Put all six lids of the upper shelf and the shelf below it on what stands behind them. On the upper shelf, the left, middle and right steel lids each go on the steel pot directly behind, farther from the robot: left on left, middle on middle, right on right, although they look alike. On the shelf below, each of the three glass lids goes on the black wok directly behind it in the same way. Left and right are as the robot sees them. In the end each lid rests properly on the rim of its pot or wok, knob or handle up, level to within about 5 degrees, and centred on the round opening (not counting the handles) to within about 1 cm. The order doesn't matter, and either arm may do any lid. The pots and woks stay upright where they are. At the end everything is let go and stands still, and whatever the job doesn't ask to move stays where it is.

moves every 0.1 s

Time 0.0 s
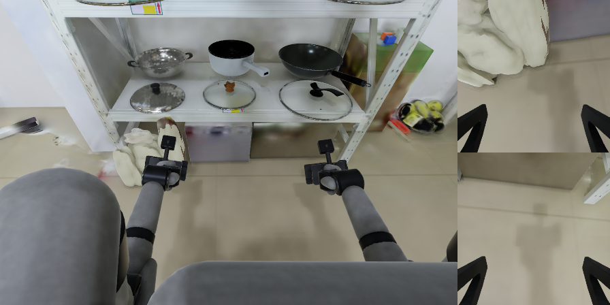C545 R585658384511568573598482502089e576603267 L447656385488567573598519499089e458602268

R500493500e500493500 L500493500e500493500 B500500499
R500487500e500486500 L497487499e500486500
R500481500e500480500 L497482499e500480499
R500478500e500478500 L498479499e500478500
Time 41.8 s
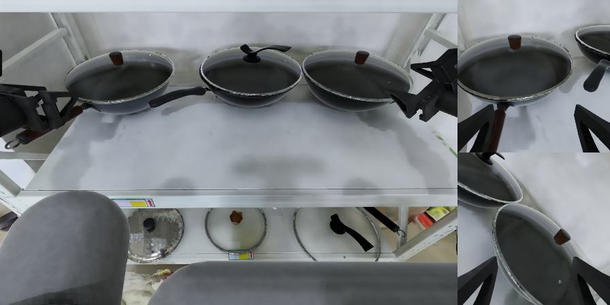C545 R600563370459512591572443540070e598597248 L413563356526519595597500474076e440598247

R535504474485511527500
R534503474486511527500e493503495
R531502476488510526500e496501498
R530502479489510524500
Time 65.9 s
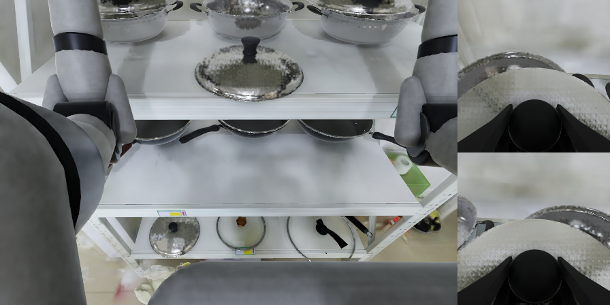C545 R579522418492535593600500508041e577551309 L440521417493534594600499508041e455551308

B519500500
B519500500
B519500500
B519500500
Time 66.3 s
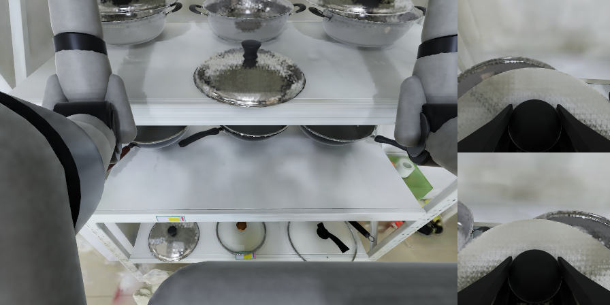C545 R579522418492535593600500508041e577551309 L440521417493534594600499508041e455551308

B519500500
B519500500
B515500500
B510500500
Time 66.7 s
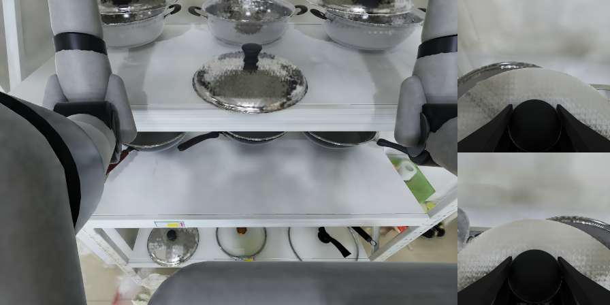C545 R579522418492535593600500508041e577551309 L440521417493534594600499508041e455551308

B505500500
hold
hold
hold
R506499503 L495499504
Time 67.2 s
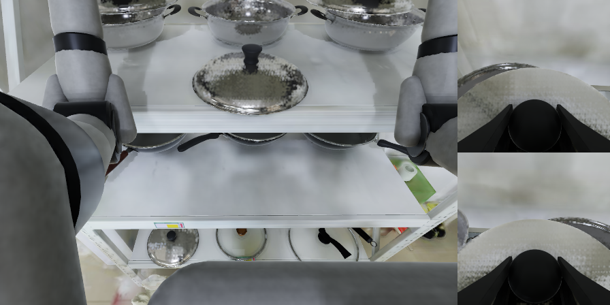C545 R579521418492535593600500508041e577550309 L440521417493534594600499508041e455550309

R512499507500501500490 L490499508499499500490
R527498516500504500490 L479497518500496501490
R539499522500505500490 L473494524501495501490
R541500521500506499490 L475496522501496500490
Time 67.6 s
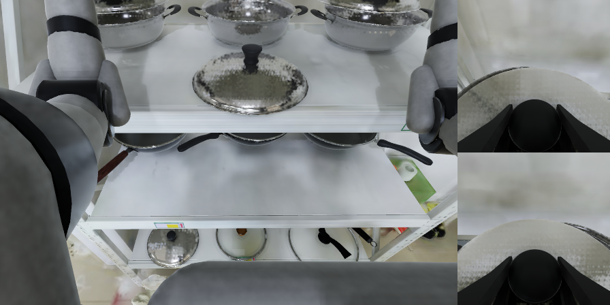C545 R590523425496536593600501504041e579545310 L431523424487536592599500514041e454543309

R537500517500505499490 L481498517501497500490
R520506511 L489504510
R511511505 L496507504
R505515502 L500511502
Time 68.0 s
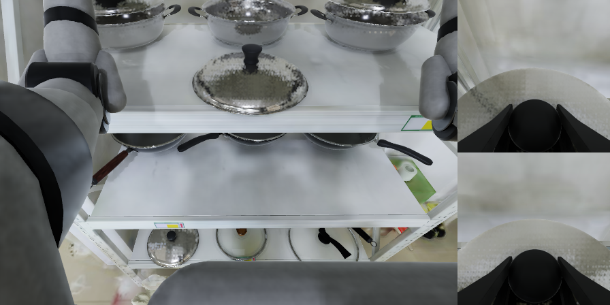C545 R597524429499534594600500501041e580540310 L427526428485536592599500516041e455538310

R504519501 L500512501
R504517500 L500509501
R503512500 L501505501
R502505500 L501503501
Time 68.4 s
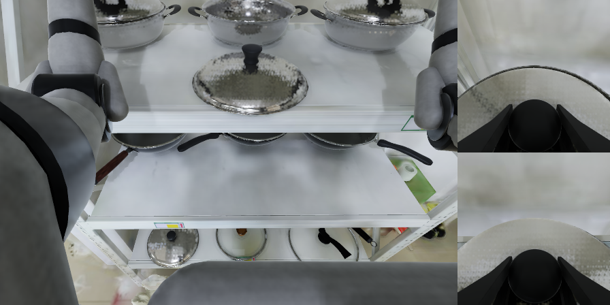C545 R597529429499535594600500501041e580544309 L426529428485536592599500516041e454541309

R503504500
R503504500
R503504500
R502504500
R502504500
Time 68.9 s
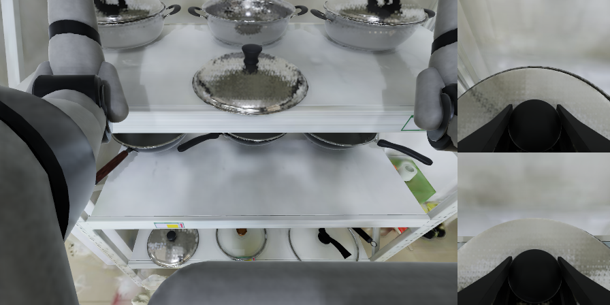C545 R597529429499535594600500501041e580544309 L426529428485535592599500516041e454542309

R502503500
R502502500
hold
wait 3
R500500500500501500536 L500499500500499500537
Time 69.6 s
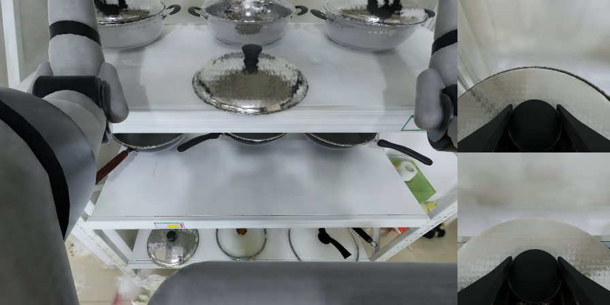C545 R598529429499535594600500501042e580544309 L426529428485535592599500516042e454542309

R500500500500501500536 L500499500500499500537
R500495494501501500532 L500494493501499500533
R501491489501501500513 L502490487502500500514
R500486475503500501500 L507487476502502500500
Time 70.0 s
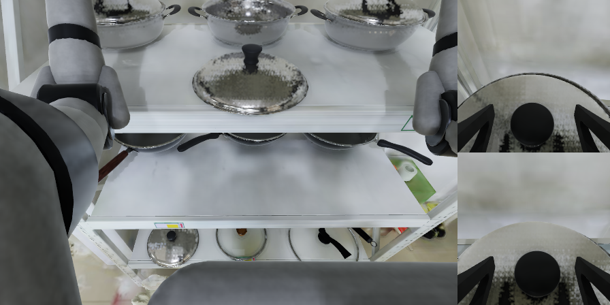C545 R597525425499532595600500501075e581548308 L428524424486531594599500515076e453546308

R502482463505500501500 L511489468502504500500
R504488453507501500500 L523497463502511500500
R503498449507501500500 L535508464501518500500
R502508460505501501500 L549518462499526500500
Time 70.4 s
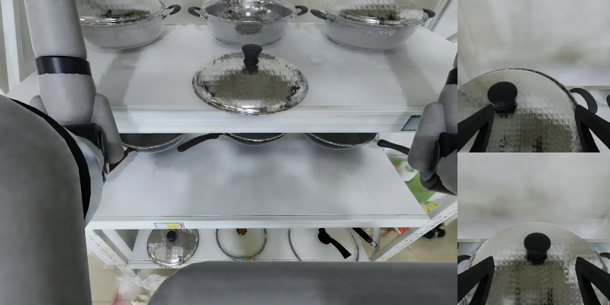C545 R597517407499520598600499501076e585561304 L441520410505525597600500495076e448559303

R503510472503501501500 L554520458499529500500
R500507484 L556517455500530500500
R499503490 L556516455500531500500
R499502496 L556517455499531500500
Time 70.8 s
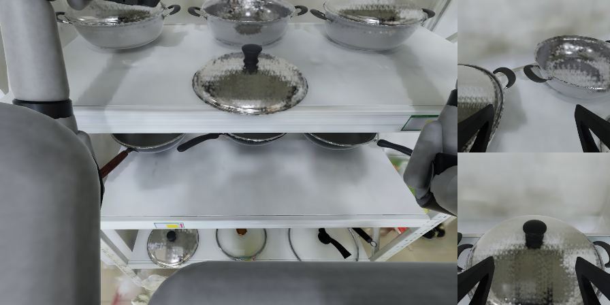C545 R598518400500517598600500500076e585568301 L465524391546523586588500452076e440569294

R500502499 L556515456500530500500
R500504500 L558512456501530499500
R500503500 L558512455500531498500e485506481
R500503500 L553512458500529498500e486502484
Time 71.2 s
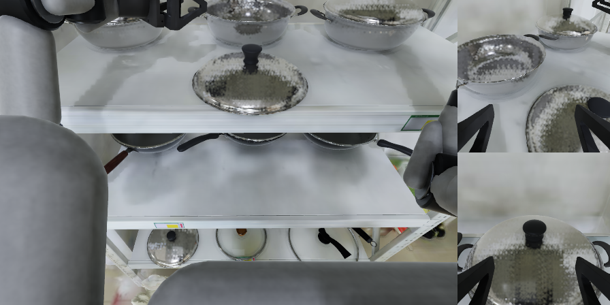C545 R598518400500517598600500500076e585568301 L488527373579519559560501420076e435573288

R500503500 L549513462499526500500
R500502500 L537511471499520500500
L527506478499515499500
Re505500497 L514504489499508499500
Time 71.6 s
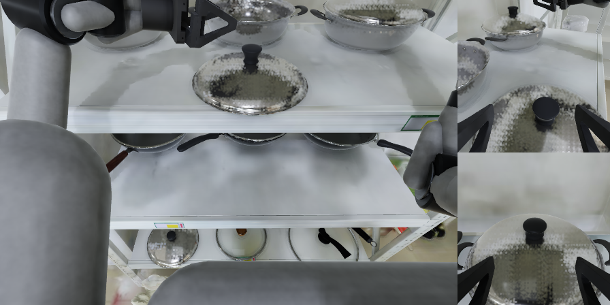C545 R597519400499518598600500501076e585568300 L502530363591518537538501407076e433574285

Re506499497 L508503493499505500500
L505503496
L502502498
L502502499
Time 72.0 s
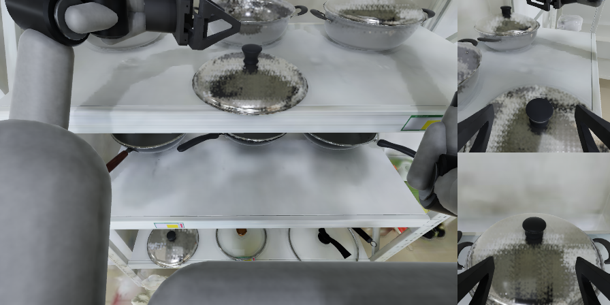C545 R598519400500518598600500500076e586568300 L503530361592519535535501406076e433574285

hold
hold
hold
hold
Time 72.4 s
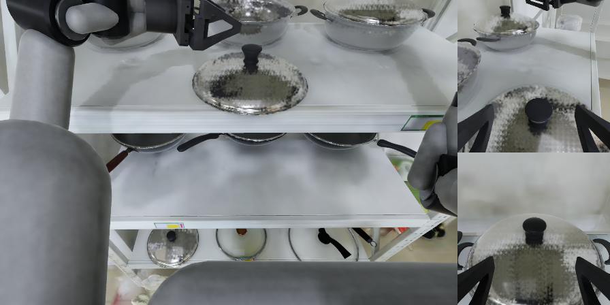C545 R598519400500518598600500500076e586568300 L504530361592519534535500406076e433574285

hold
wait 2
L503505501499500501500
L506510501499500502500
L511521503499499505500
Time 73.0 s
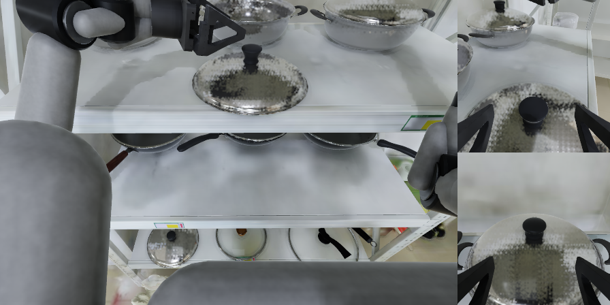C545 R598519400500518598600500500076e587568300 L506534361592521532533499406076e433574285

L516528505499498507500
L519527506499498506495
L518521508500498505495e499495501
L514512508501499503491e499494502
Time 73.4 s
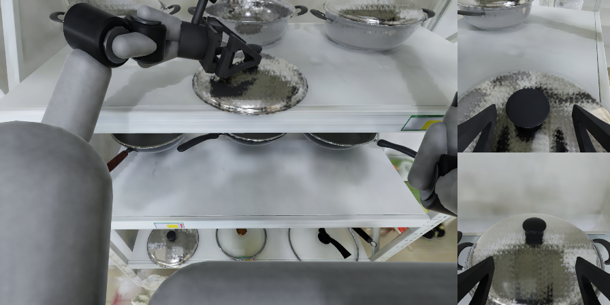C545 R598519400500518598600500500076e587568300 L515546361591529531533499405070e434575285

L510508507501499501495
L503499509502497500500
L501498507
L500497505e498494502
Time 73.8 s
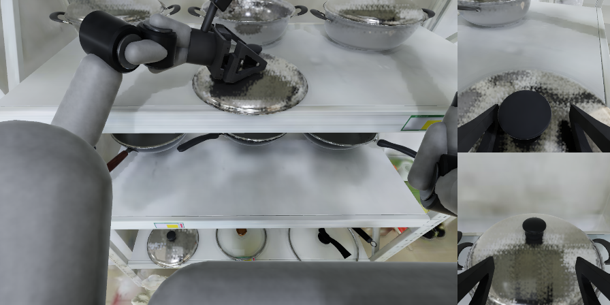C545 R598519400500518598600500500076e587568300 L517548363590529532533499406066e434575285

L498497505e497493502
L498497504
L498496504
L499496504
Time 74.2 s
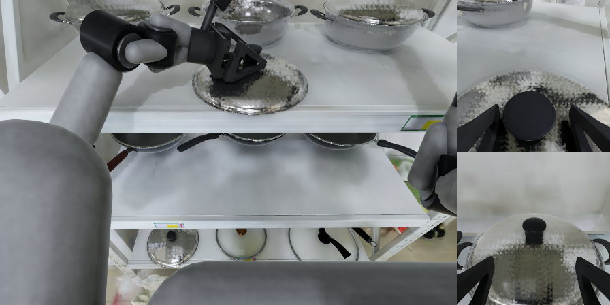C545 R598519400500518598600500500076e587568300 L517547363590529533534500406066e433574285

L499497503
L500498501
hold
hold
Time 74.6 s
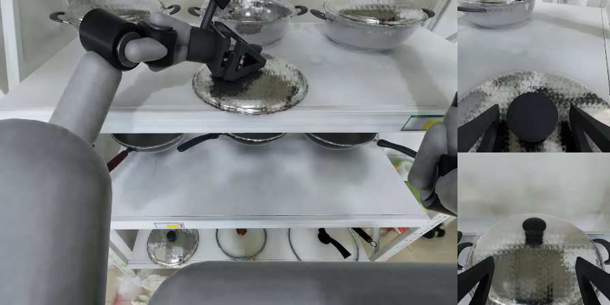C545 R598519400500518598600500500076e587568300 L516547364590529534535500406066e433574285

L500499500500500500460
L500499500500500500460
L500499500500500500460
L500499500500500500462
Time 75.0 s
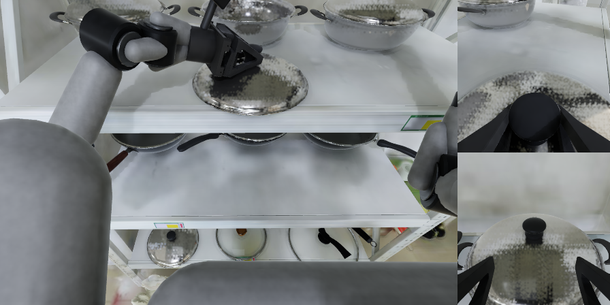C545 R598519400500518598600500500076e587568300 L516547364590529534535501406040e433573285

L500499500500500500461
L500499500500500500461
L500491500
L500484499
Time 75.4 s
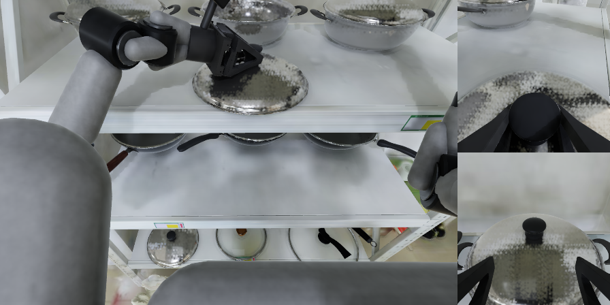C545 R598519400500518598600500500076e587568300 L516546364590530533535500406040e434572286

L500469498499499500490
L500456498500497499490e504478518
L500446502502495499490e507473522
L500446504502495500490
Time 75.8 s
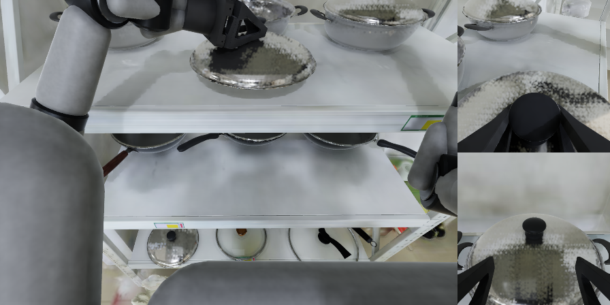C545 R598519400500518598600500500076e587568300 L516532364588530537539498408040e435565292

L500457505502496500490
L501465504502497500490
L501480501
L500487501e496488501
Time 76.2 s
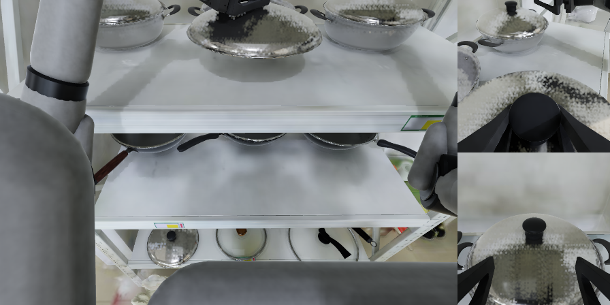C545 R598519400500518598600500500076e587568300 L517522365586530540542499409040e438559298

L499493500e494492498
L498494501
L499496500
L499496500
L499496500
L499496500
L499496500
L499496500
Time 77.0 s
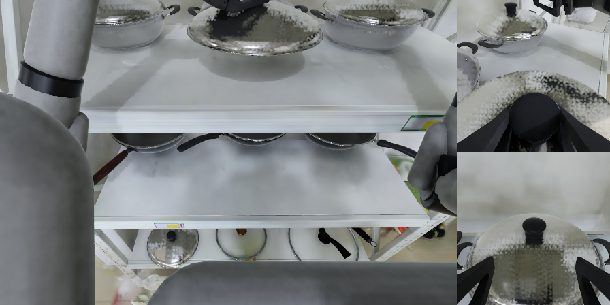C545 R598519400500518598600500500076e587568300 L516522366586531540543499410040e437557297

L500497500
L500497500
L500498500
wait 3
L500499508500498499490
L500499517500496499490
L501500536500491500490
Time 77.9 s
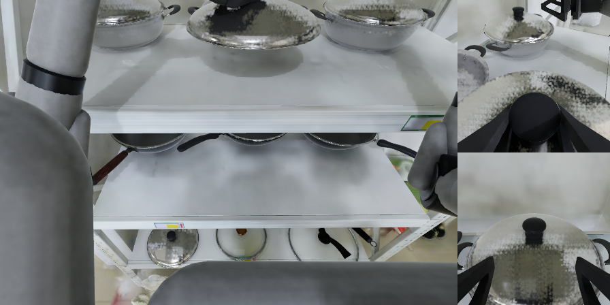C545 R598519400500518598600500500076e587568300 L516521371585529545547499412040e439556299

L502500550500487500490
L503498558500485499490
L504497559500485499490
L504495561501485500490
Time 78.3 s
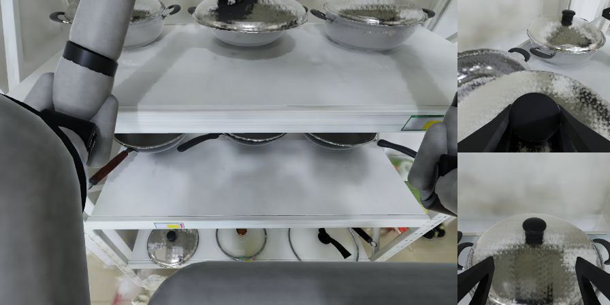C545 R598519400500518598600500500076e587568300 L515522395573530562565499424040e448551305

L505495560501485500490
L505495559501485500490
L507495559501485500490
L508496554500487500490
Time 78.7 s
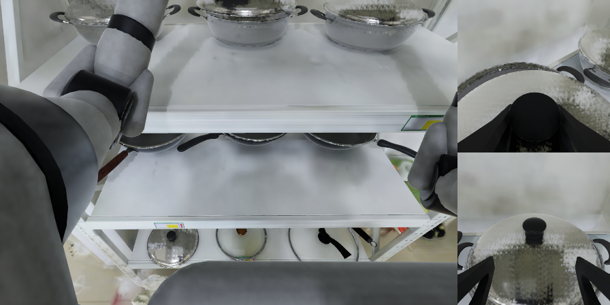C545 R598519400500518598600500500076e587568300 L514522421556529577581499442040e461542311

L510495548500488500490
L510501531501493500490
L510507516501497500490
L507513505
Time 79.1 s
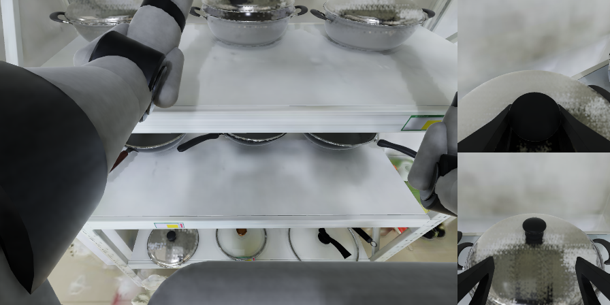C545 R598519400500518598600500500076e587568300 L516525433548529583587499450040e472533313

L503516501
L502512500
L501508500
L501503499
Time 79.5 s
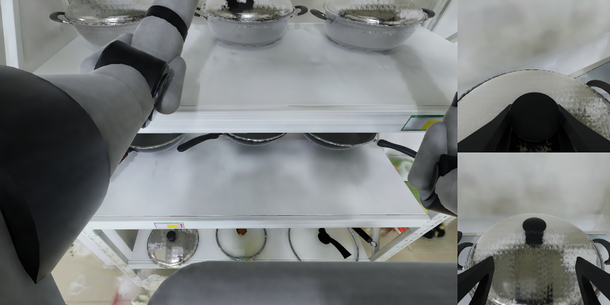C545 R598519400500518598600500500076e587568300 L516528433548529583587498450040e472535313

L501502499
L501502499
L501502499
L501502499
L501502499
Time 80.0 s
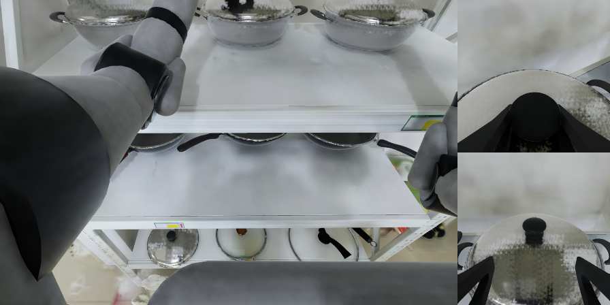C545 R598519400500518598600500500076e587568300 L516529433548529583587499450040e472536313

hold
hold
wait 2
L500500500500500500538
L500499500500500500538
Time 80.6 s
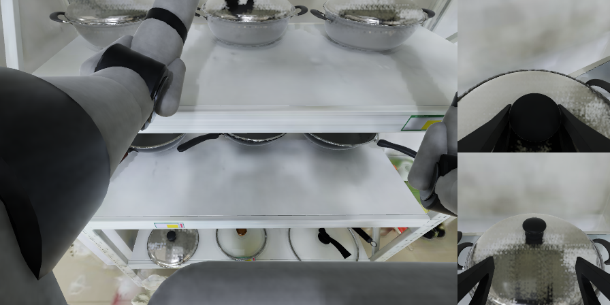C545 R598519400500518598600500500076e587568300 L516528433548528583587499450052e472537313

L497495495501500500534
L494492491501500499514
L487485479503500498500
L479486470503499498500
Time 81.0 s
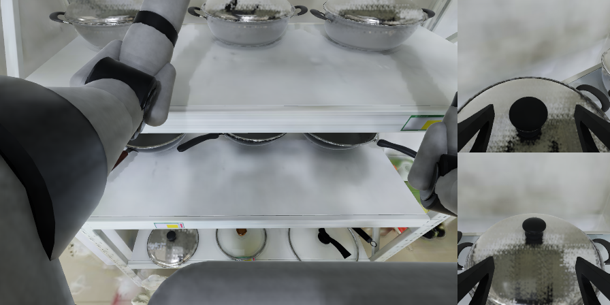C545 R598519400500518598600500500076e587568300 L514521426549523584586501450076e466541312

L472492462503499498500
L470500458502499498500
L473505467501499498500
L480508477
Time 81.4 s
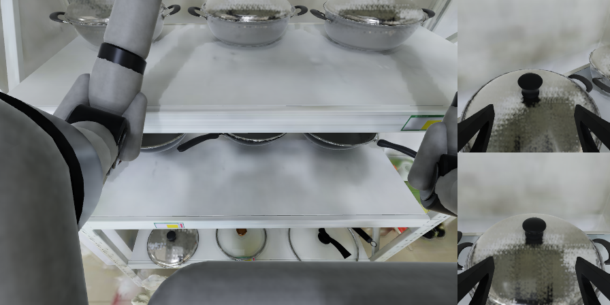C545 R598519400500518598600500500076e587568300 L505518411549518585587501450076e455554308

L489507487499500500500
L493502492
L496502498
L497502500e502504499
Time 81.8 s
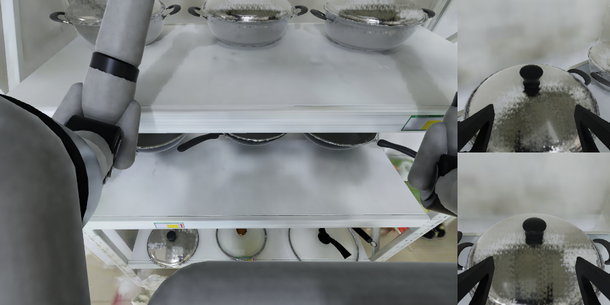C545 R598519400500518598600500500076e587568300 L503519408549518585587501450076e453556306

L499503500e503504500
L500502500
L502502500
hold
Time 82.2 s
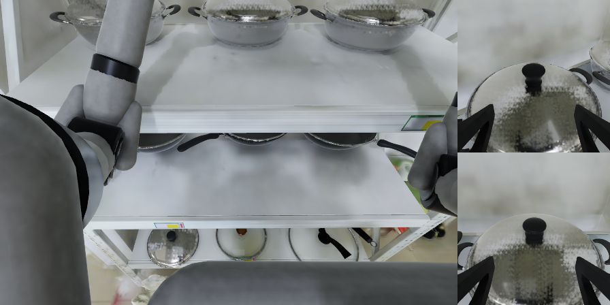C545 R598519400500518598600500500076e587568300 L503519408549518585587501450076e454557306

hold
hold
hold
hold
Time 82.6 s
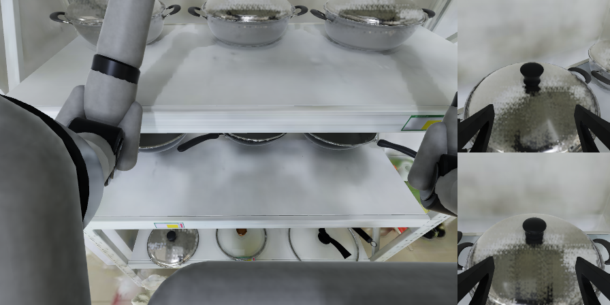C545 R598519400500518598600500500076e587568300 L503519408549518585586501450076e454557306

hold
hold
hold
hold
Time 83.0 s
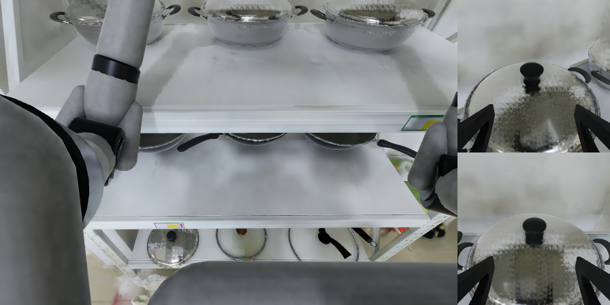C545 R598519400500518598600500500076e587568300 L503519408549518585586501450076e454557306

hold
hold
hold
hold
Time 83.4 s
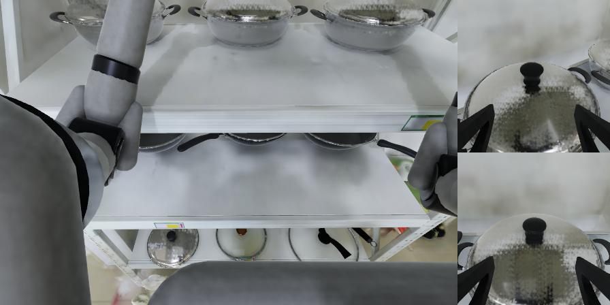C545 R598519400500518598600500500076e587568300 L503519408549519585586501450076e454557306

hold
hold
hold
hold
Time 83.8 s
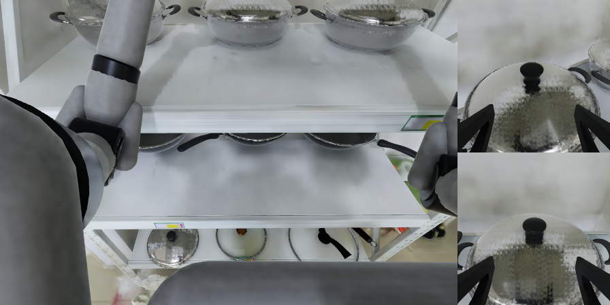C545 R598519400500518598600500500076e587568300 L503519408549519585586501450076e454557306

done
